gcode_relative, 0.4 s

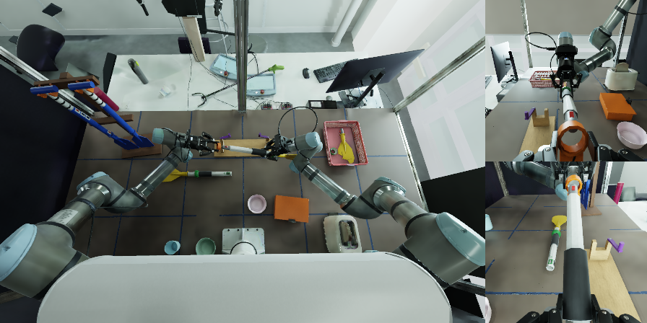R 556 -128 220, 2 78 -63, 100 -3 -1, 37. L 563 137 311, -4 -92 -40, -100 3 1, 43. Camera 152 -4 1276, 32 0 -95, -2 -100 -1

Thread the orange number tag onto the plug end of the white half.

T1 G91 G1 X0.0 Y0.0 Z0.0 A0.0 B0.0 C0.0 S0.0
T2 G91 G1 X-1.4 Y-34.2 Z-11.2 A0.0 B0.0 C0.0 S1.9
